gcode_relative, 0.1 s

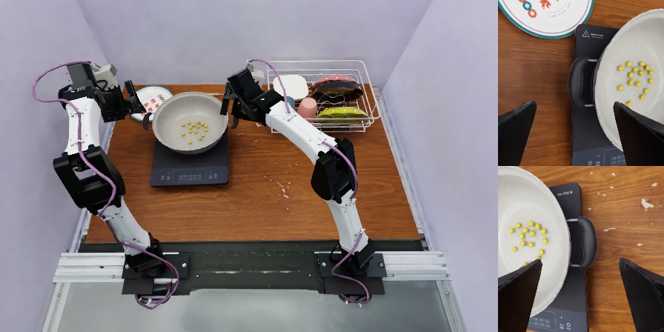R 470 53 187, 72 22 -66, 0 -95 -32, 84. L 465 407 188, 67 -19 -72, 6 -95 31, 83. Camera -171 23 937, 50 -1 -87, 0 -100 1

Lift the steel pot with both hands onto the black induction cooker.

T1 G91 G1 X0.5 Y0.0 Z0.4 A0.0 B0.0 C0.0 S83.3
T2 G91 G1 X0.5 Y-0.1 Z0.3 A0.0 B0.0 C0.0 S82.8
